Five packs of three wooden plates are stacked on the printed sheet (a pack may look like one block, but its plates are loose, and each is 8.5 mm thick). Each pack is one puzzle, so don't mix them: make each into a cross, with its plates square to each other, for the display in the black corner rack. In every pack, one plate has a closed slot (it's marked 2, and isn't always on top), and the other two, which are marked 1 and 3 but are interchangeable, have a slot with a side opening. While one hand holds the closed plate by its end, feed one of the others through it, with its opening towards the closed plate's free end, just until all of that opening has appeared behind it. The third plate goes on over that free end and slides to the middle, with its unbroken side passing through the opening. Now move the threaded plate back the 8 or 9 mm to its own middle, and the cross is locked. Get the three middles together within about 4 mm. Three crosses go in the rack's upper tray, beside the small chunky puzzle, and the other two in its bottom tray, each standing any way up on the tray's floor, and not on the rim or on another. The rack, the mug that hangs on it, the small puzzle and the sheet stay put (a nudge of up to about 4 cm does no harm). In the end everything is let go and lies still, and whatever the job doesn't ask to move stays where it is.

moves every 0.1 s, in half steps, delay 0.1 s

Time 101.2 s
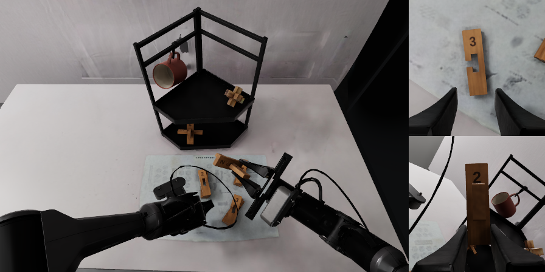C556 R520616310421498561550440563024 L484666293484596521588504547040

L501534503
L496532499
L492528497499502502500
L491526496
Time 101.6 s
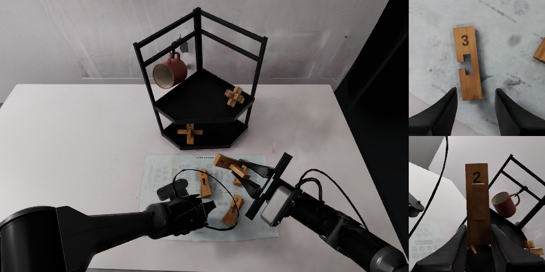C556 R520616310421498561550440563024 L486671294486597522588503547040

L492524497
L492520497
L491520496
L489520495
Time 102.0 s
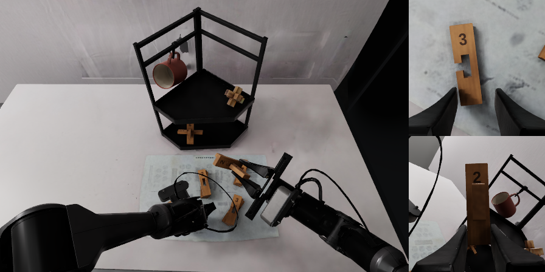C556 R520616310421498561550440563024 L486674294486597522589503546040

L489516495
L491512496
L492508494
L492506494
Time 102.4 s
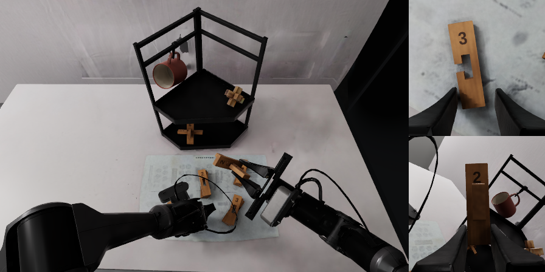C556 R520616310421498561550440563024 L486676294486597522589503546040

L492504494
L489504495
L491504496
L494502498
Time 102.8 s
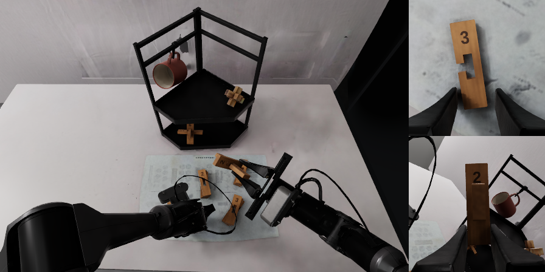C556 R520616310421498561550440563024 L485676294485597521589504546040

hold
hold
L498500499500500500473
L498500499500500500473
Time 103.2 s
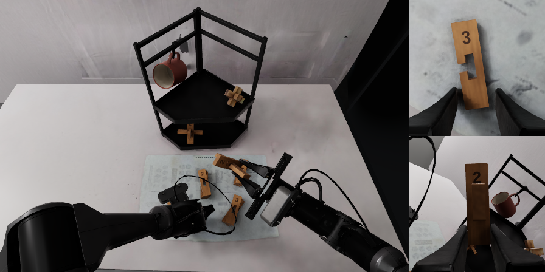C556 R520616310421498561550440563024 L485676294485597522589503546028

L497500498500500500485
L497500498500500500486
L497500498500500500487
L498500499500500500487
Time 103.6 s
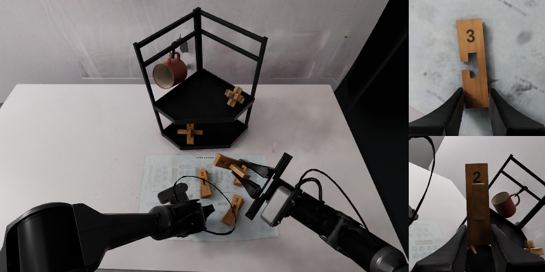C556 R520616310421498561550440563024 L485676294485597522589503546026

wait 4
L501468503
L502436504497502498490
L512398511493514485490
L525374520489524473490
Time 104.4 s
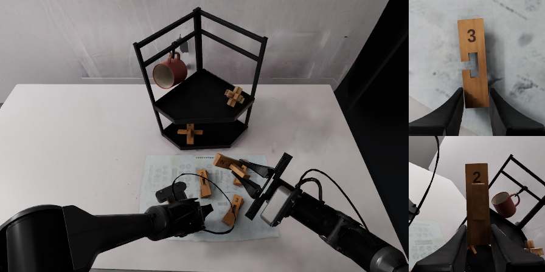C556 R520616310421498561550440563024 L484669293486597521590504544026

L533356526493538461490
L533348526496546456490
L531336522507556451490
L529328518515560450490
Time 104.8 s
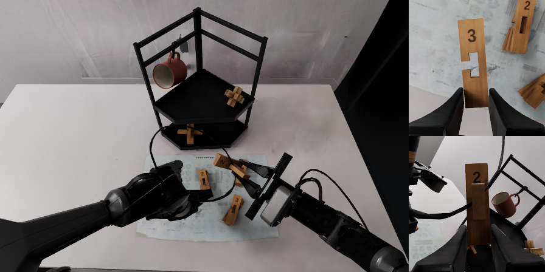C556 R520616310421498561550440563024 L488647297511598517596485524026

R477502491479486505490 L525320510528564449490
R454506482458470512490 L521314505537564450490
R446510477439462511490 L515314496549564454490
R448514476431462508490 L511314488558564455490
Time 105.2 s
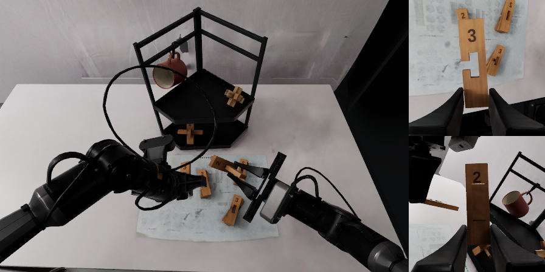C556 R515618308414505551544456578024 L489620298543588522590459487026

R468508483452476503490 L516358487550550467490
R484502491474488502490 L524402487542536475490
R494496498494496501490 L529454493525518486490
R498494503 L532482500515508489490
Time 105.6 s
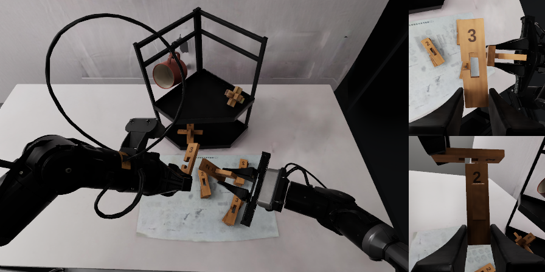C556 R511620305410514540536475590024 L491605296559576527578454458026

R498490503 L527488504510504492490
R498490503 L517486507507502493490
R499492504 L511482508507500493490
R498494503 L508482510506500495490
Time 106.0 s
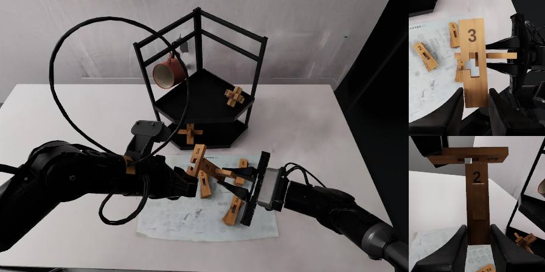C556 R511620305409514540536475590024 L493605295561574527577453456026

R499496502 L509482508506500495490
L507482507506500495490
L507482507506500495490
L507486505505500496490
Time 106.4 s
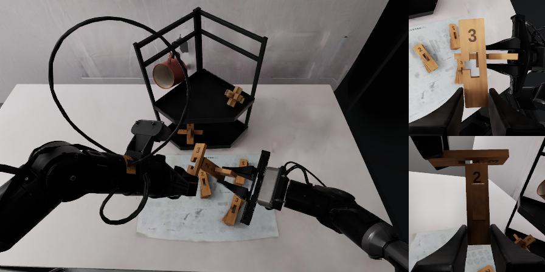C556 R511619306409513540536474590024 L494605296562573529577453456026

L505488503
L503492499
L500496500
hold
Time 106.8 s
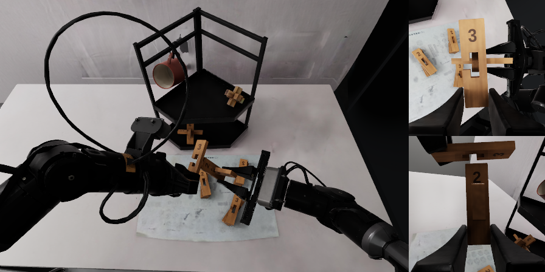C556 R511619306409513540536474590024 L494603296562572530576453455026

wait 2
L500506500503504499490
L500512500506508499490
L501518503506510499490
L502520501503506499490
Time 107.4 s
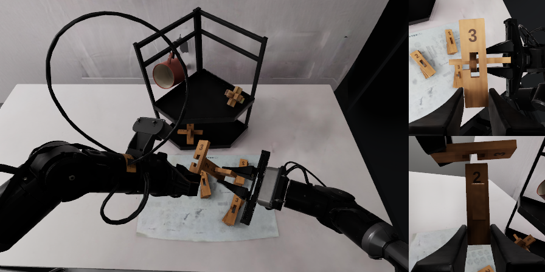C556 R511619306409513540536474590024 L495604296564571529574453452026

L504518501
L502514501
L500512500
L498512499
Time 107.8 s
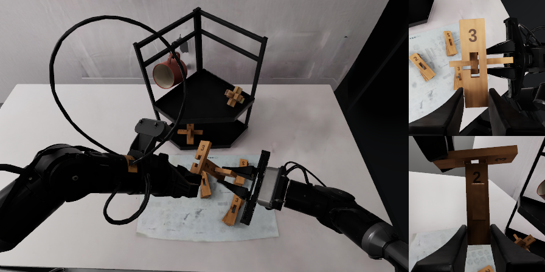C556 R511619306409513540536474590024 L495605297565570529573454450026

L499512497
L499510497
L499510497
L498508499
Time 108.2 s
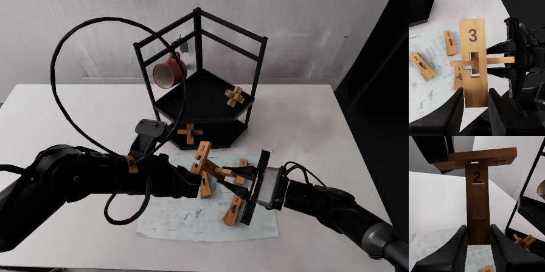C556 R511619306409513540536474590024 L495606297565571529573454450026

L498506499
L498504499
hold
hold
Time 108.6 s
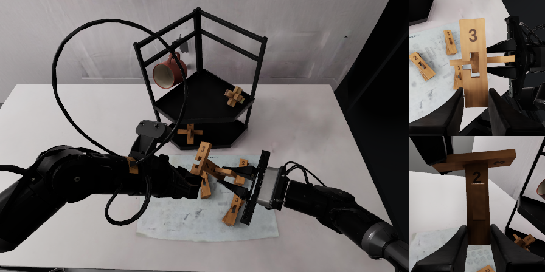C556 R511619306410514540536474590024 L495606297565571529573453450025

L500504500
L500504500
hold
L502502501
L504500505
L505500511
L505498511
L504498508
L504496505
L505496503
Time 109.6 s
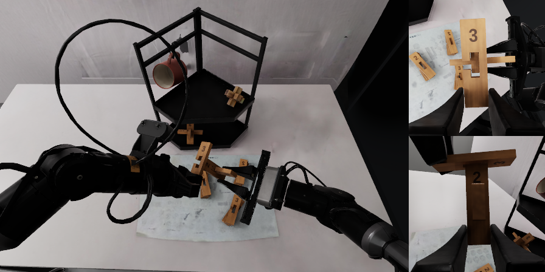C556 R511620306410514541536474590024 L496607297564571529573454450025

L505496503
L505496503
L502498504
hold
hold
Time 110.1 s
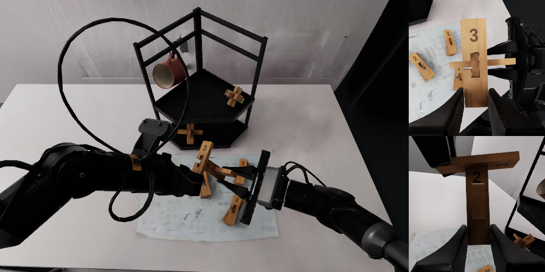C556 R511619306409514540536475590024 L496607298565571528573453450025

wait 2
L501500496495500507490
L502502494488502514490
L502508497489500512490
L505512496495500507490
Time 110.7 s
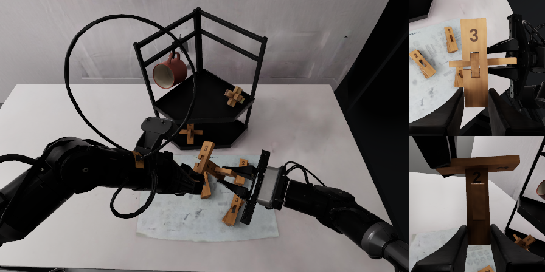C556 R511619306409513540536475590024 L497607298562574525574454451025

L507516497
L508516498
L507518500
L509520501
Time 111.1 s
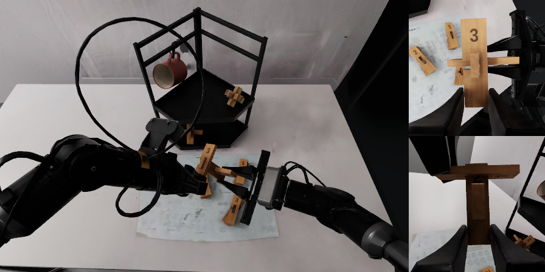C556 R511619306409513540536475590024 L498608297561576524575455452025

L510520500
L507516500
L507516500
L509518501
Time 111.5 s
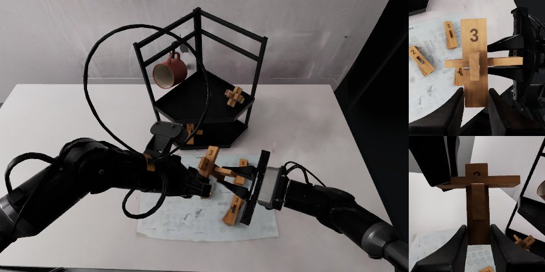C556 R511619306409513540536475590024 L499610297561576524575455452025

L509516501
L509518501
L509518501
L507516500
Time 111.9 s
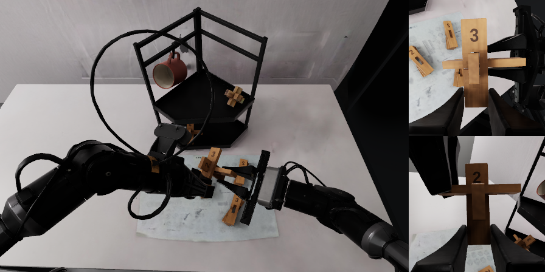C556 R511619306409513540536475590024 L501613298561576524575455452025

L509516501
L509516501
L512518501
L507514500
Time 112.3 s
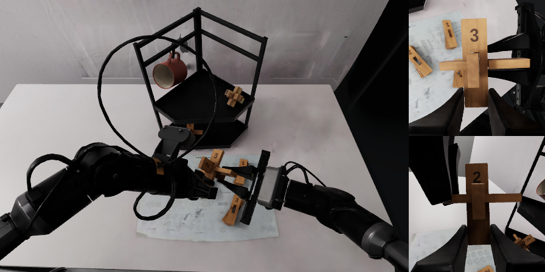C556 R511619306409513540536475590024 L502615298560576524575455452025

L503508499
L500506500
L500504500
L500504500
L500504500
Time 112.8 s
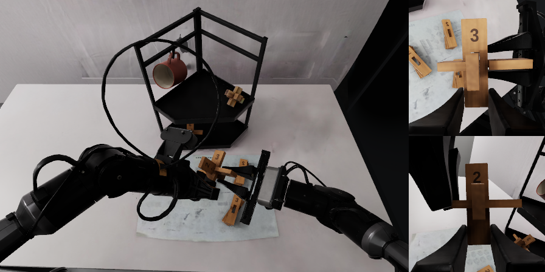C556 R511619306410513540536474590024 L503615298560576524575455452025

hold
hold
hold
hold
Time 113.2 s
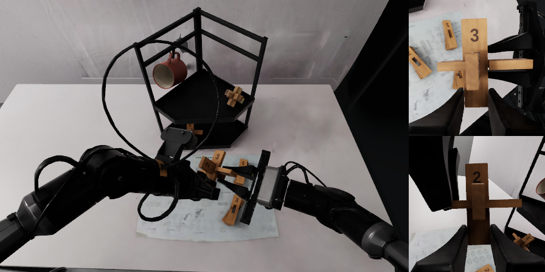C556 R511619306410514541537474590024 L503616298560576525576455452025

hold
L499500497500498500540
L498500499500498500540
L500500500500500500535
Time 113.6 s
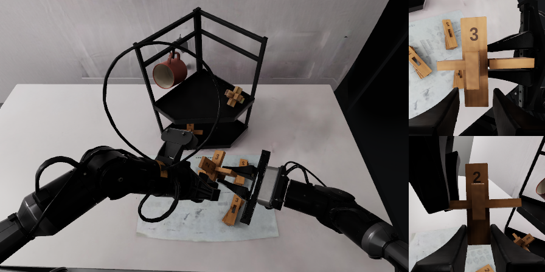C556 R511619306410514540536474590024 L503617297560576524576456452056

L501494503501500498515
L501494503
L501494503
L500496500
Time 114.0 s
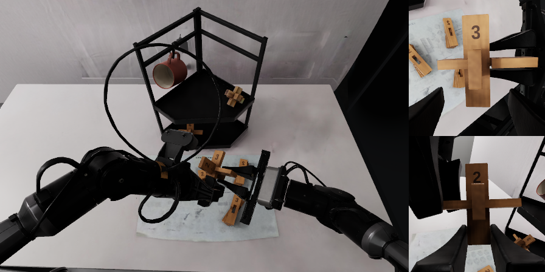C556 R511619306409513540536474590024 L503617297560576524576456452070

L500496500
L501492498496496495530
L503486495492490490530
L509488497494490491517
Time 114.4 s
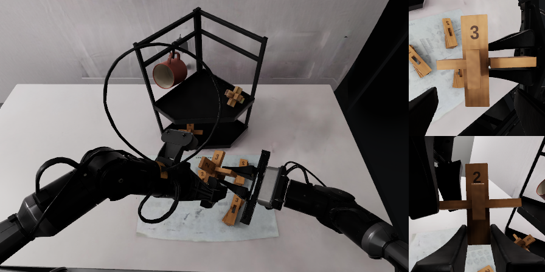C556 R511619306409513540536474590024 L503616297561576524575455453098

L514492500495492494500
L518492520498494496500
L522486535502496497500
L522488545504496498500
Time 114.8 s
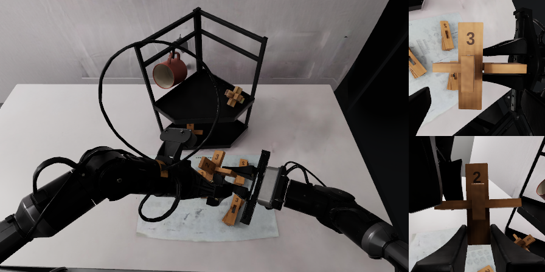C556 R511619306409513540536474590024 L505614299562574526576451456099

L521492546505496496500
L509502536
L498508523
L491512516
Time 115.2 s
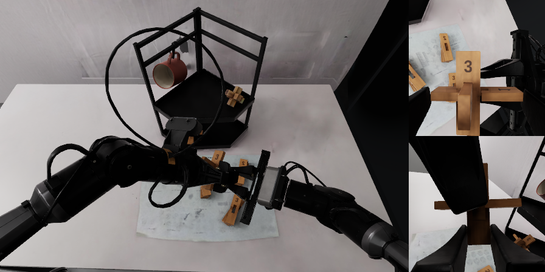C556 R511619306409513540536474590024 L507612305563572529575451456099

L488518514
L485520511
L485520511
L487518508
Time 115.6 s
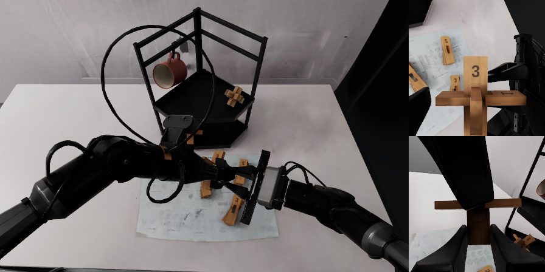C556 R511619306410513540536474590024 L505613306564571529575451456100

L492516504
L495514504
L496512502
L501504498
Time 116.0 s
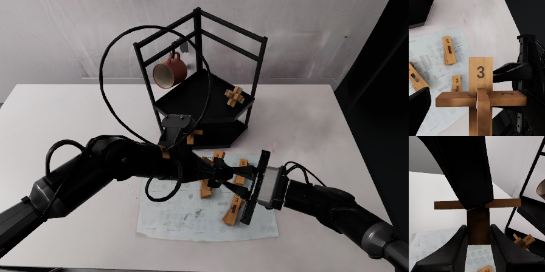C556 R511619306410513540536474590024 L505614307564571529575451455100

L507494493
L496478492500494500500
L483464496506494499500
L477460494506496499500
L477460494
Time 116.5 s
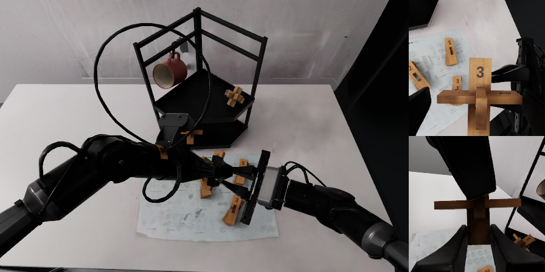C556 R511619306410513540536474590024 L504611306563571532576451457100

L486474495500500500486
L492486497500500500486
L497494498500500500493
L497494498
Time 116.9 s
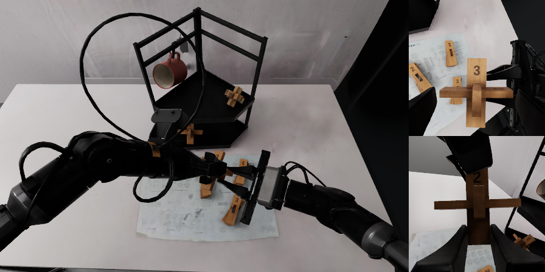C556 R511619306410513540536474590024 L502608306564570532576451457087

L497494498
L498494496
L499496497
hold
hold
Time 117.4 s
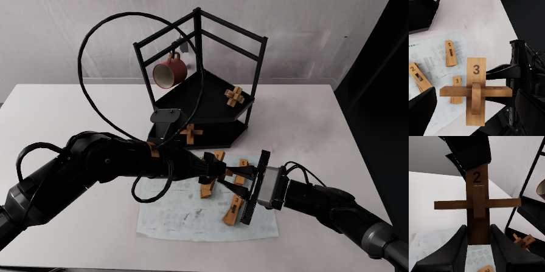C556 R511619306410513540536474590024 L502607306564570532576451457087

hold
hold
hold
L502502501504498505460
L503504502506496509460
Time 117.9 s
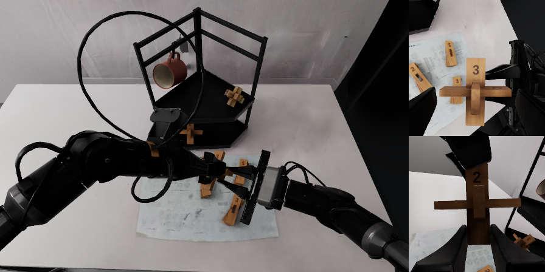C556 R511619306410513540536474590024 L502607306564570533576451457079

L502504504505496506460
L502502504503498502460
L505500503503498499462
L505500503501500498479
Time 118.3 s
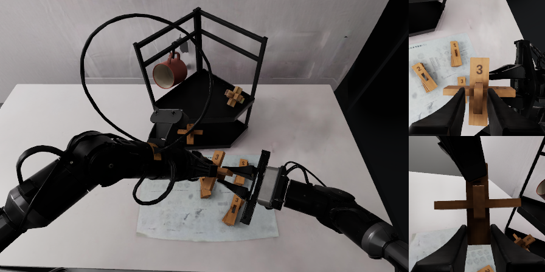C556 R511619306409514540536474590024 L501607305561572535578454458009

L504500505501500498493
L504500505501500498493
L502502504502500501493
L502502504
L502500504
L502500504
L502500504
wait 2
R500500500500500500521
R500500500500500500521
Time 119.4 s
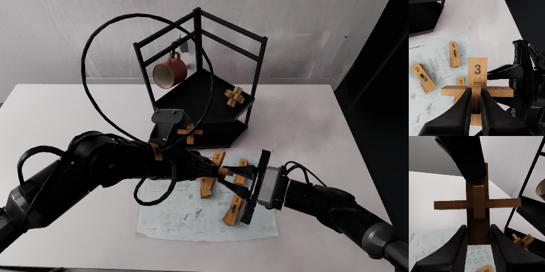C556 R511619306410513541536474589031 L502607306561571535578455457008

R500502500500500500514
L499500494
L497500493
L499500494
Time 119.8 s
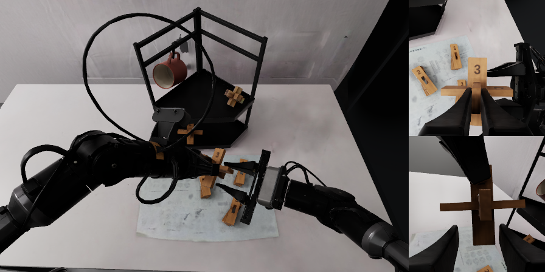C556 R511619306409513540536474590044 L502607307560571536579455457008

L499500494
L499500494
L499502494
R508504498
R518508495
R544510506497508498500 L506482495507502486493
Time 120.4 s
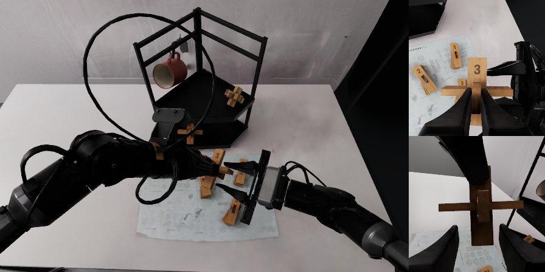C556 R512619306409513541536474590044 L502607306560572536579455457008

R571512517495518497500 L511466491516504470493
R577498558486538500500 L531474514529498459493
R571488591479554502500 L547488540538490453493
R576474619470570508500 L553516564541476463493
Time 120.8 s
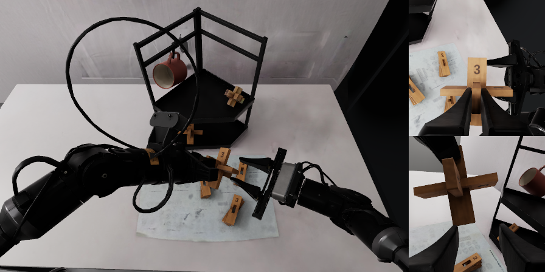C556 R522620313417516554550478584044 L506605308571555543570448451008

R584460634468582514500 L558534567538468473493
R590454623463586525500 L558546550528468488493
R560466576474560521500 L538562533517472504493
R557468562472558527500 L527586538518466523493
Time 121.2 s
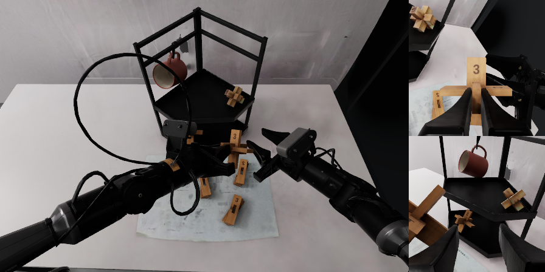C556 R534615331443522579580494560044 L514609316569537562571449451008

R562474551466562532500 L517620556522450545493
R575472550458572539500 L516642567527440560493
R573484529451574546500 L500650570530436569493
R565494508450572548500 L479652573529436571493
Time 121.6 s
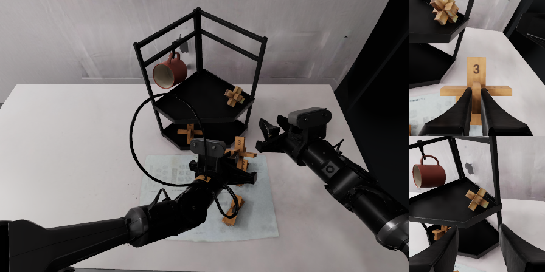C556 R545610339472532591595521522044 L520633325537542583593478470008

R550508484444568549500 L450620592530448548493
R538514466440566551500 L433588610529460525493
R521520442437562549500 L449542584521476508493
R509526424434558549500 L470508550514488500493
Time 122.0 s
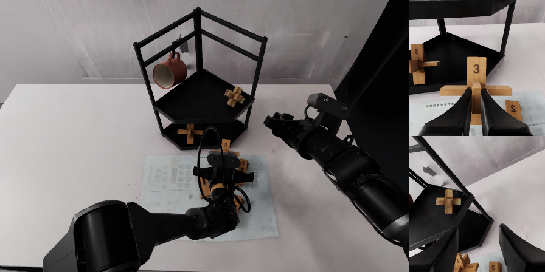C556 R550611335493555583585547476044 L513652340506536593600501493008

R495528399429554546496 L489492519510496500493
R483526381426550543500 L500490507507500500493
R486518412446532528500 L498494506
R495510451471518514500 L497496505
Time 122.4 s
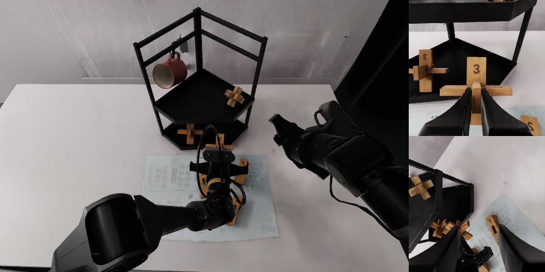C556 R548613321497578562564549441041 L512651341506533594600501494008

R500504483491506503500 L498498503
R503500495
R504498498
R504498498
